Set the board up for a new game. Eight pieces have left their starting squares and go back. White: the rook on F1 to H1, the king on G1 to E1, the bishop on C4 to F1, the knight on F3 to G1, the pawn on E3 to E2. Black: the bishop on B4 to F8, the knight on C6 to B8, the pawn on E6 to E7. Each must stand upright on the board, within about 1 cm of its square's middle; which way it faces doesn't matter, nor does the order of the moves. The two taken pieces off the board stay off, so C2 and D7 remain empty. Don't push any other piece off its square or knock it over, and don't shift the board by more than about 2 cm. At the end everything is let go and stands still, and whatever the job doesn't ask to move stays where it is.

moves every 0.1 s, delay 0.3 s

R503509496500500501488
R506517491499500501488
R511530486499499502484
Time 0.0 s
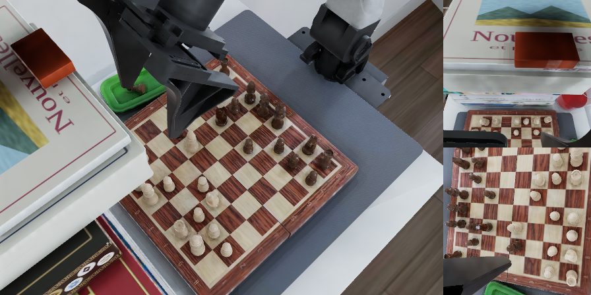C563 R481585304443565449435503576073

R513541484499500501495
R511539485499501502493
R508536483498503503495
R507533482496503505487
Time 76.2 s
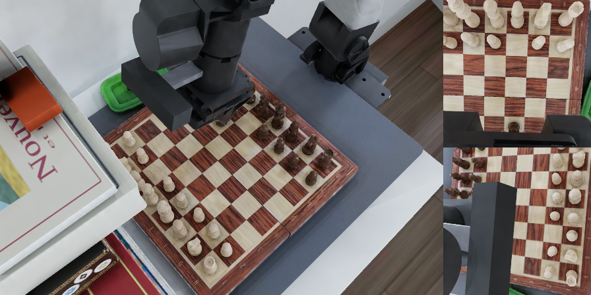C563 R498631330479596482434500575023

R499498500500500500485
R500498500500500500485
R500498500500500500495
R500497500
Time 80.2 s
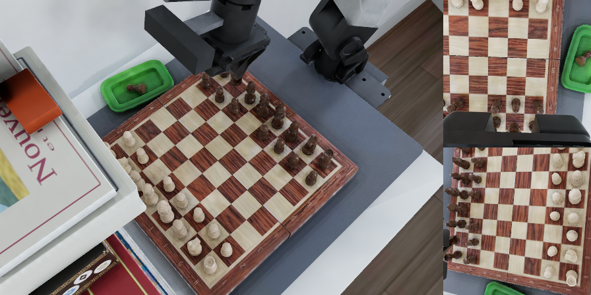C563 R504627346480596482434500575011

R500508500
R500508500
R501508501
R502508501
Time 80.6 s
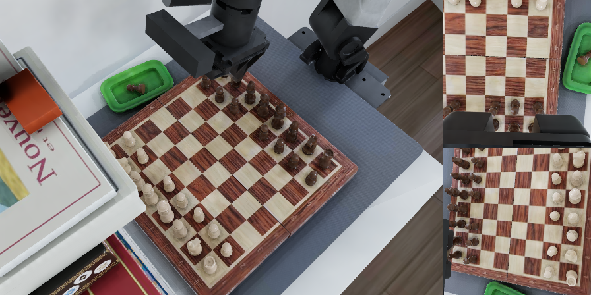C563 R504629346479596482434500575011

R502506501
R501504501
hold
hold
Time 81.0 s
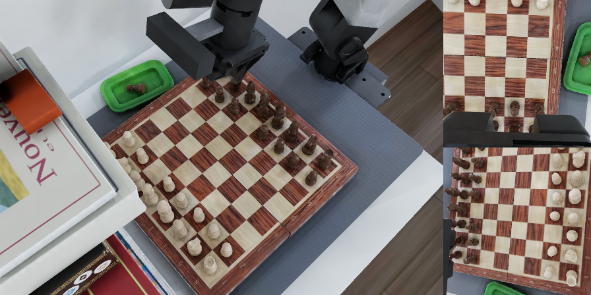C563 R504630346479596481434500575011

R500500500500500500510
R501500500500500500510
R501489500500500500508
R501478500
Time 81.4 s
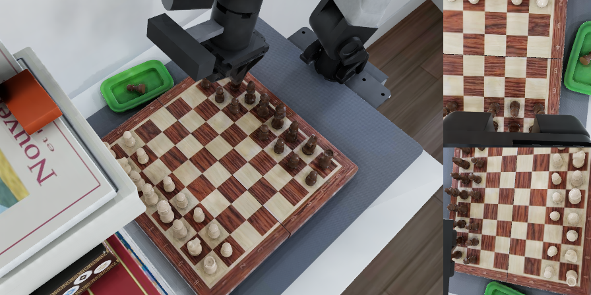C563 R504631346479596481433500575012

R501459500
R500443500
R501443500500500500540
R507451502500500498540
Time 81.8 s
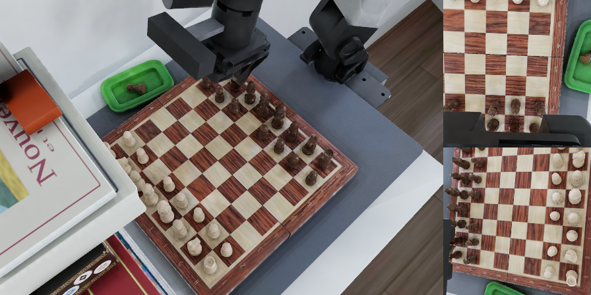C563 R504627346480596481433500575020

R512472504501500495540
R514488505502500494520
R512496504502500495507
R508497503502500496500
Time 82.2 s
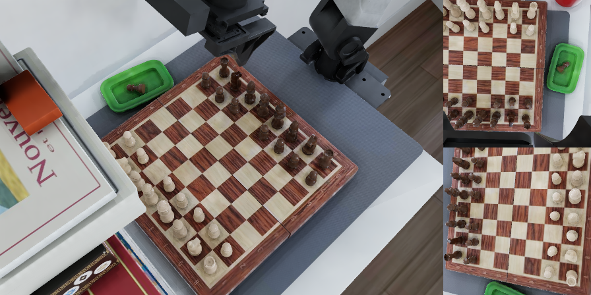C563 R501611345475595479434499575068

R504496502
R503496501
R501495500
R500495500
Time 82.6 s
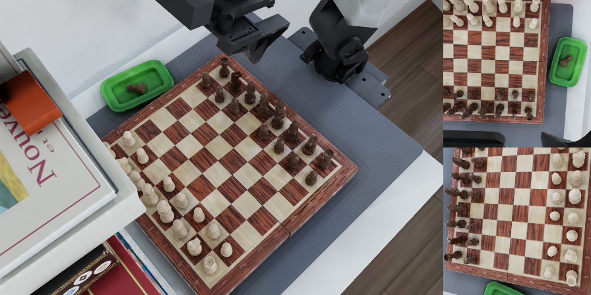C563 R504611346479596481434501575074

R499497500
hold
hold
hold
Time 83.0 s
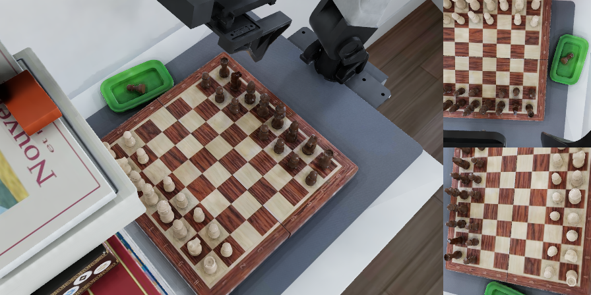C563 R504610346480596481434501575074

hold
hold
hold
hold
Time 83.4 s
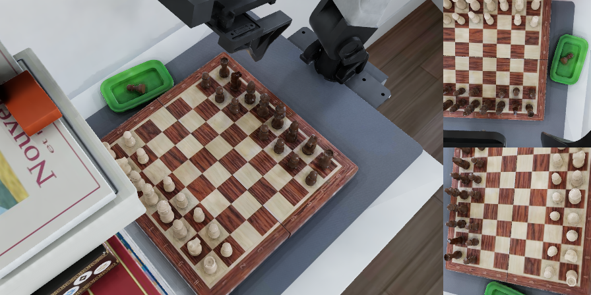C563 R504609346480596481434501575074

hold
hold
hold
hold
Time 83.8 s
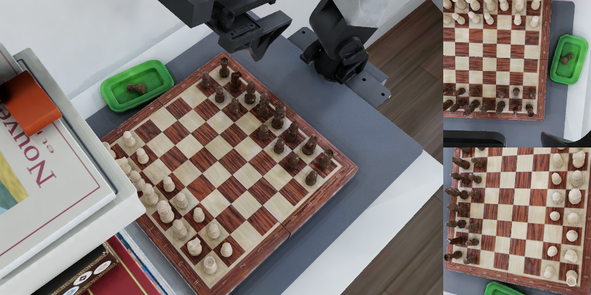C563 R504609346480596481434501575074

hold
hold
hold
hold
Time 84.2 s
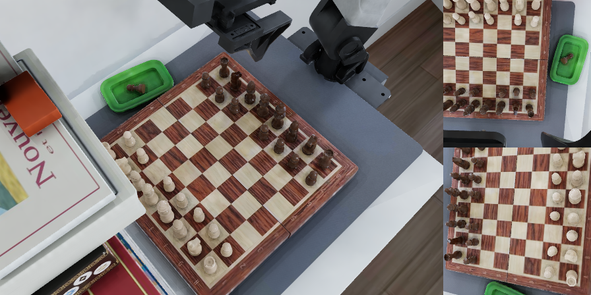C563 R504609346480596481433501575074

done
